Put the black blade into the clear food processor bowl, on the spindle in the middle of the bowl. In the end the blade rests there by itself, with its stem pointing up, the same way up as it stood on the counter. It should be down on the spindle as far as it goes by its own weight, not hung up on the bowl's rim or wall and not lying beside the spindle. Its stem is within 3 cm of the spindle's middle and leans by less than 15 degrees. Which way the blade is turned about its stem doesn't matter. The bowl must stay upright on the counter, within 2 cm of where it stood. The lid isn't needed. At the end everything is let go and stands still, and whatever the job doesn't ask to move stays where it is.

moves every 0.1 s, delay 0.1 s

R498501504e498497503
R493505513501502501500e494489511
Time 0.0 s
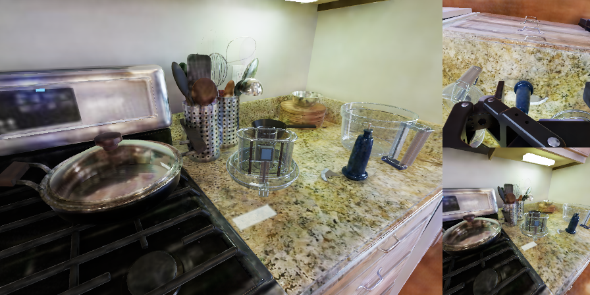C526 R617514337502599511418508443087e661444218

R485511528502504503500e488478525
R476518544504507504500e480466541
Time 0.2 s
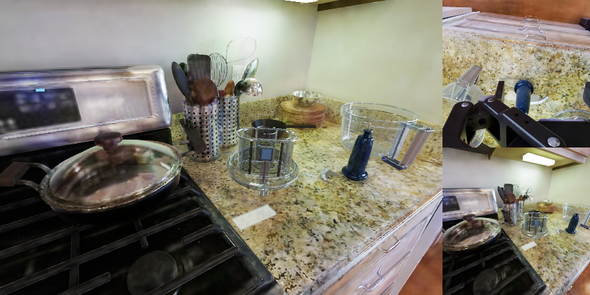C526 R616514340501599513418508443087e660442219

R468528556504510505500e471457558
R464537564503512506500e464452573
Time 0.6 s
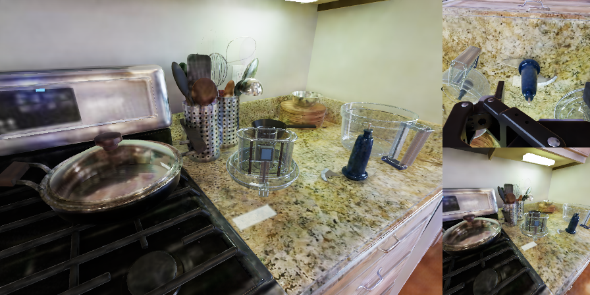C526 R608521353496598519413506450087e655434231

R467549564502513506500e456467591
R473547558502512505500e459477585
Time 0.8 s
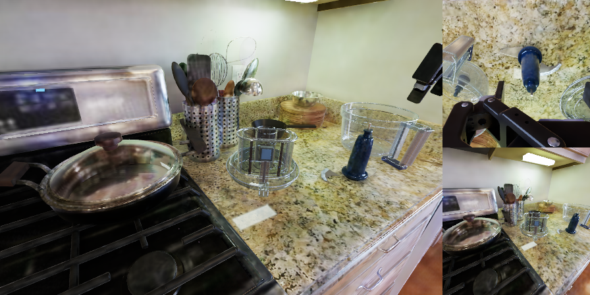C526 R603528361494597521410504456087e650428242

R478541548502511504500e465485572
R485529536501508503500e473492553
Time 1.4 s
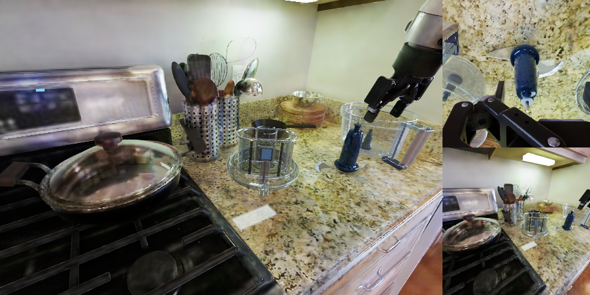C526 R597542374492597523407501464087e639423264

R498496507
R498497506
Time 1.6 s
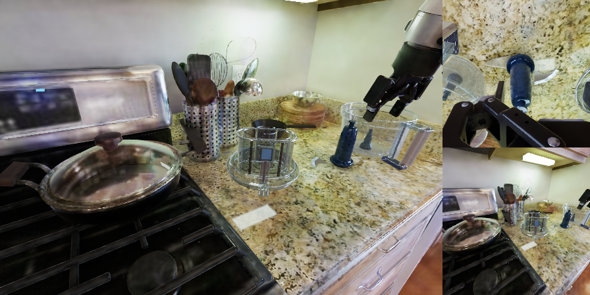C526 R596542374492597523406500465087e639423264

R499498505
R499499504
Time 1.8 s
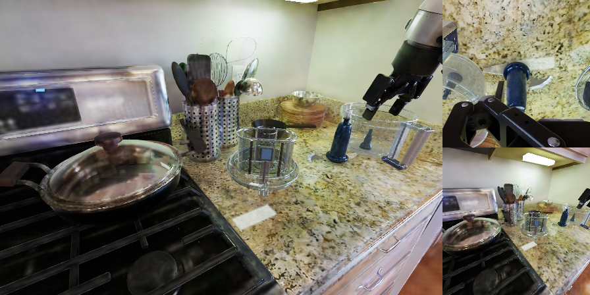C526 R596541375491597524406500466087e639423264

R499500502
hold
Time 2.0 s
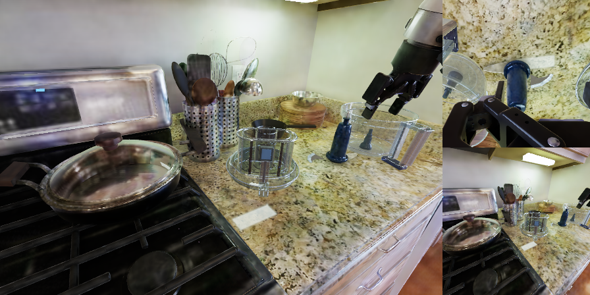C526 R596541376491597524406500466087e639423264

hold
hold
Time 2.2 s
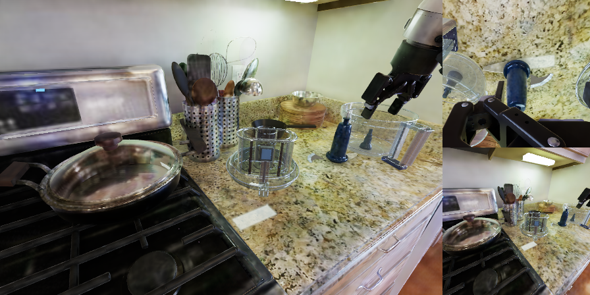C526 R596541376491597524406500466087e639423264

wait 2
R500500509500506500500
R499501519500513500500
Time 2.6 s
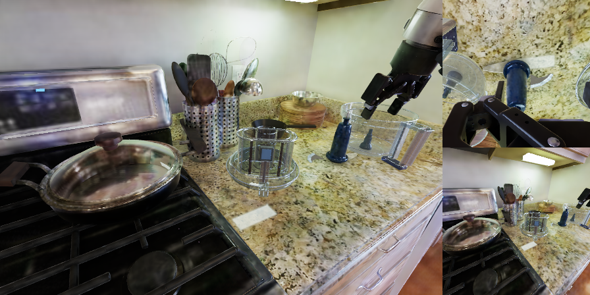C526 R596541376491597524406500467087e639423264

R498502527500519500500
R498504532500522499500
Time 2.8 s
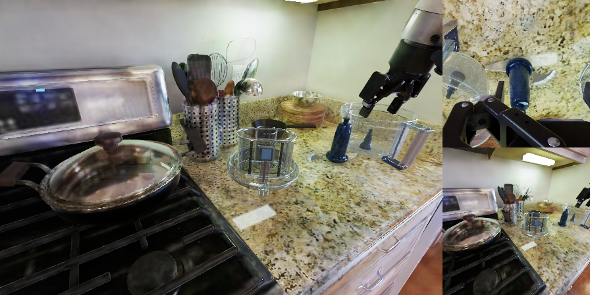C526 R596541378492597525404499473087e638423266

R498505535500523498500
R499506536500523498500
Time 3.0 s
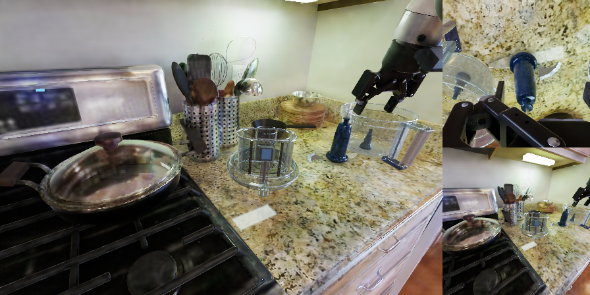C526 R595541383494597525401498484087e635423269

R500506535500523498500
R500505535499523498500
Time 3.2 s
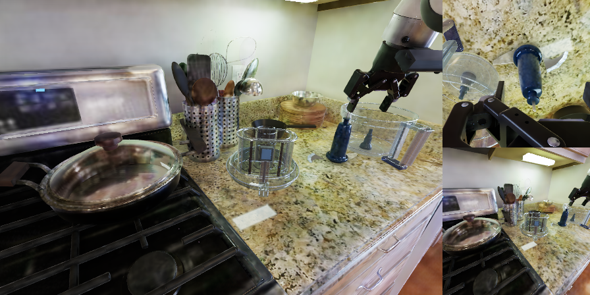C526 R595541388497596526400498495087e633423274

R501507533499523497482
R502509532498524497482
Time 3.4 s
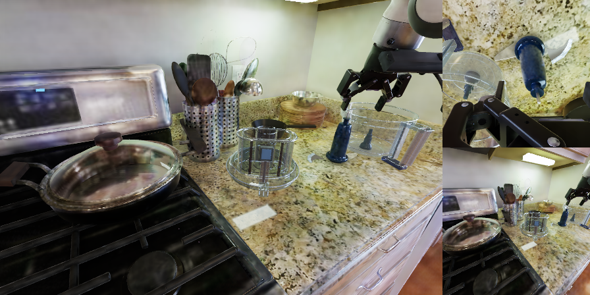C526 R594542393499596527400497506086e632424279

R502515528498524497484
R503520525498524497494
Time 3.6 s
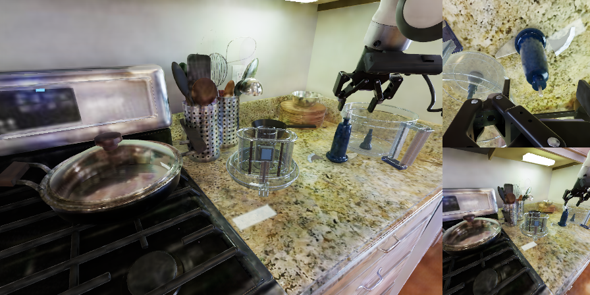C526 R593544398502596526402497521069e630425285

R504525517498518497500
R505527511499512496500
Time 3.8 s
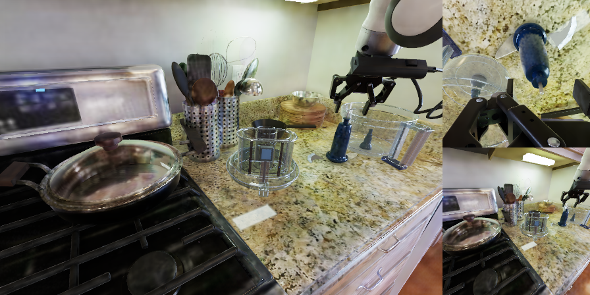C526 R593547400504597525404497529069e629426289

R505520506499507496500
R505516504500504497500
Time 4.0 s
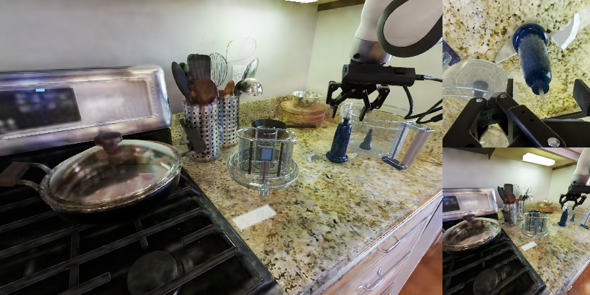C526 R593551401506597524406498534069e628428293

R505512503501503497500
R505511503502502497500
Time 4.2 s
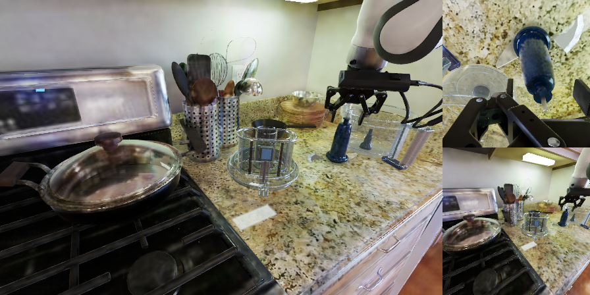C526 R593554402507597523407499536069e627429296

R505510503502501498500
R505508503
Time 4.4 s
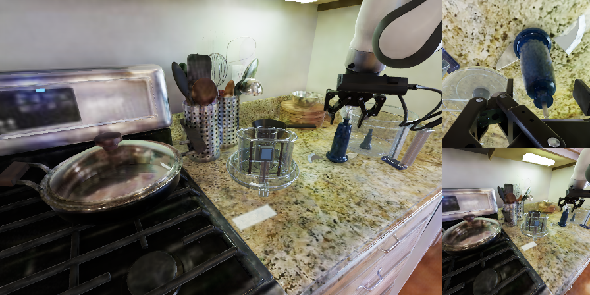C526 R593556402508597523407499536069e627429297

R506508502
R506507502
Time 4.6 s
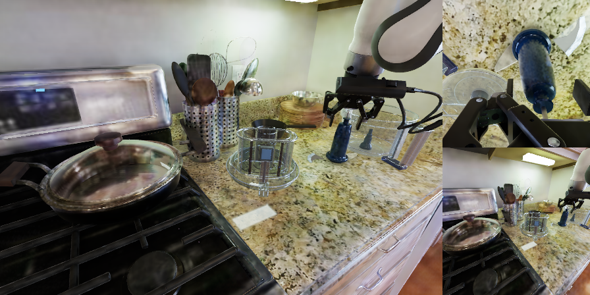C526 R593557402507597523407499536069e626430298

R506508502502501497500
R506506501501501497500
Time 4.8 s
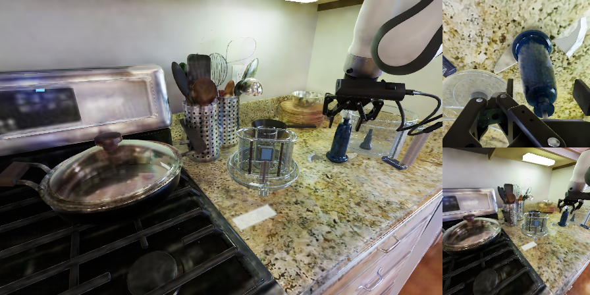C526 R593559402507597523407499536069e626430299

R506504501
R505501502
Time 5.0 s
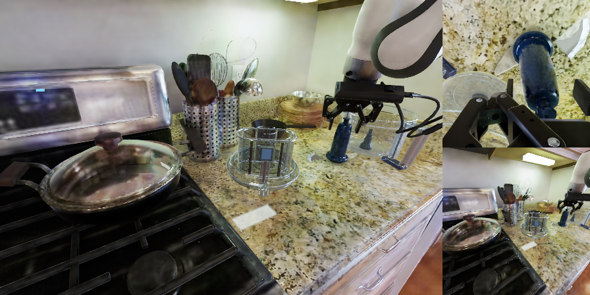C526 R593560402508597522407499536069e626430299

R505499503
R505498503
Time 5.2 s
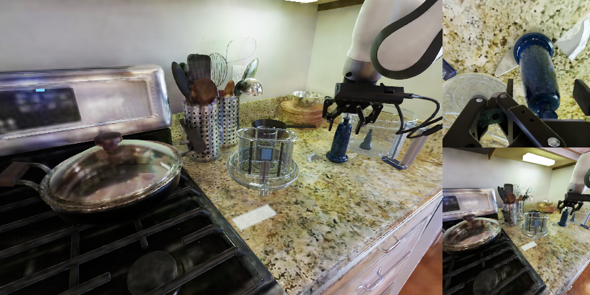C526 R593561402508597522407499536069e626431300

R505498502
R504498501
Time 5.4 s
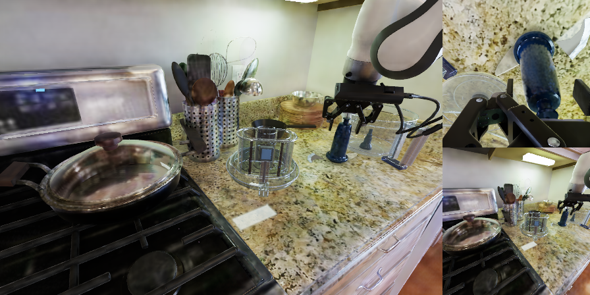C526 R593560402508597523407500537069e626431300

R502499500
hold
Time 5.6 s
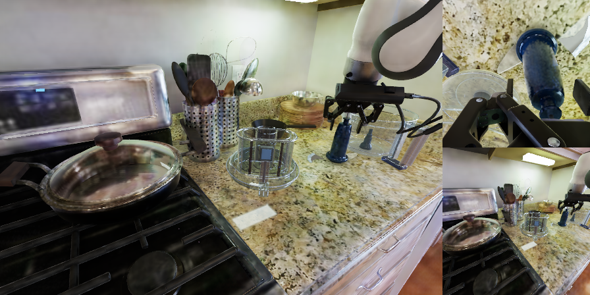C526 R594560403509597523407500537069e626431300

hold
hold
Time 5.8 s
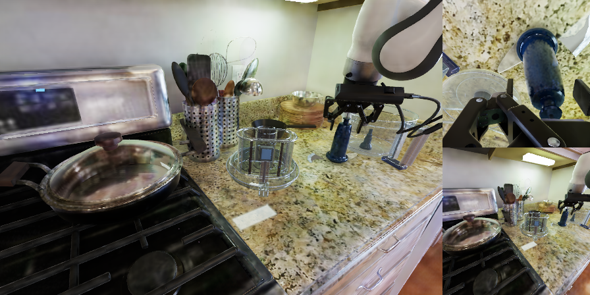C526 R594560403510597523407500537069e626431300

hold
hold
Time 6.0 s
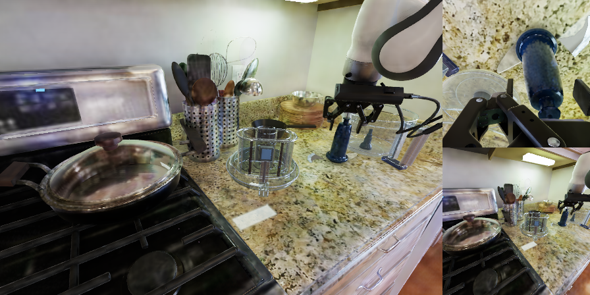C526 R594560402510597524407500537069e626431300

hold
hold
R500499499500500500460
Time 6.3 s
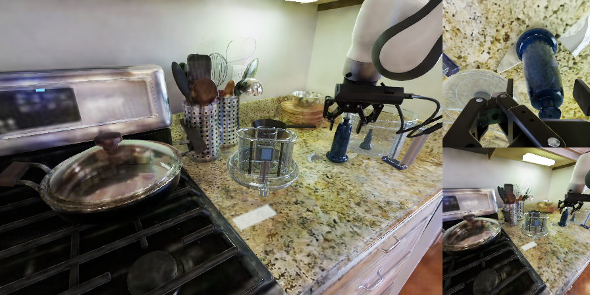C526 R594560403510597524407501537069e626431300

R500499499500500500460
R500499499500500500460
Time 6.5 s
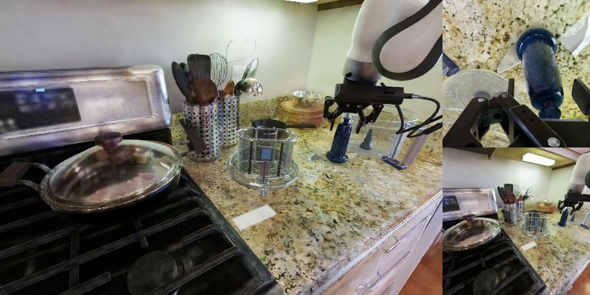C526 R594560403510597524407501537062e626431300

R500499499500500500460
R500499499500500500460
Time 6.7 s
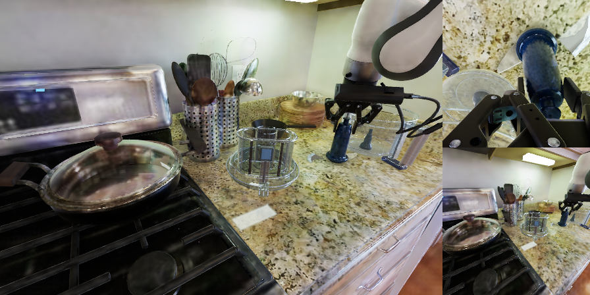C526 R594560403510597524407501537044e626431300

R501499499500500500460
R501499499500500500460
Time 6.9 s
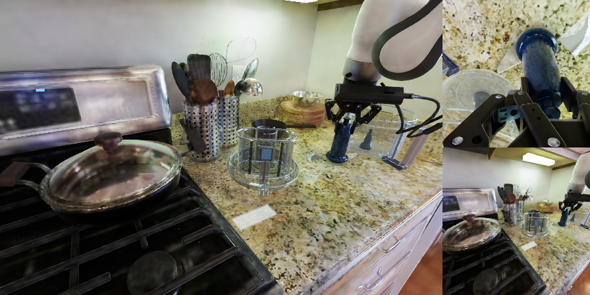C526 R594560403510597524407500537041e626431300

R501499499500500500460
hold
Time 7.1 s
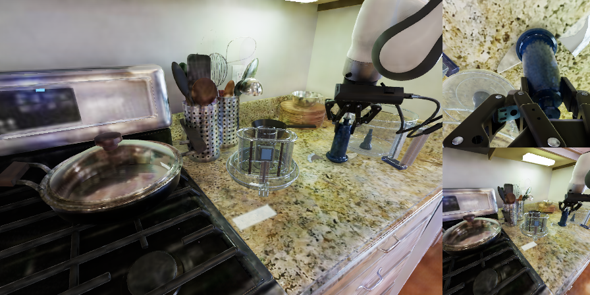C526 R594560403510597524407500537041e626431300

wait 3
R499488498
R497477497
R493457495
R490441492
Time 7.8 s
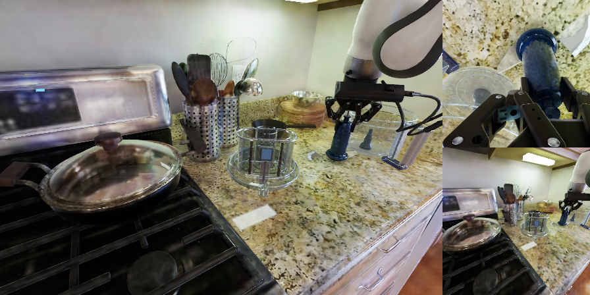C526 R594558403510596525407500537041e626430298

R486429490
R484424489
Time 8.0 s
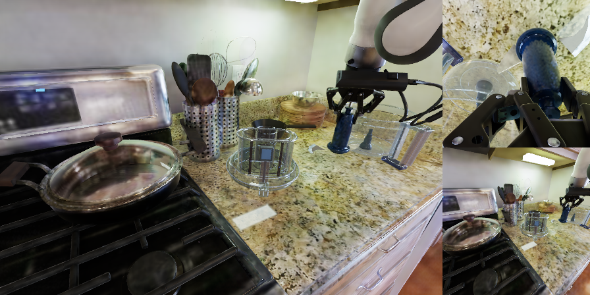C526 R593550403511596525407500538041e627428293

R484425488
R484427488498498501490
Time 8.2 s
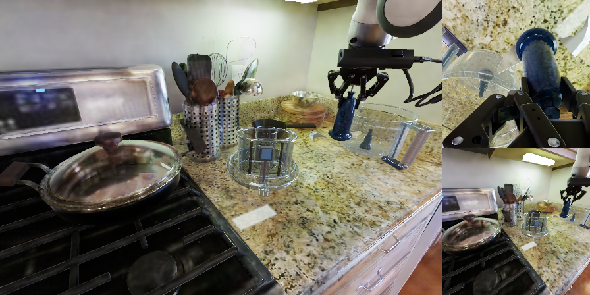C526 R591535401511596526408500538041e629425285

R494434494497498501490
R503439500497498501490
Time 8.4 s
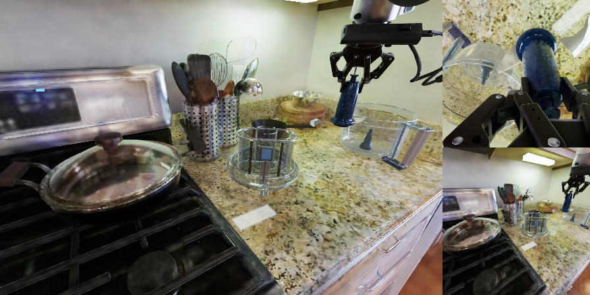C526 R590524400511596526408500538041e630424280

R518460509497498502490
R529479517497498502490
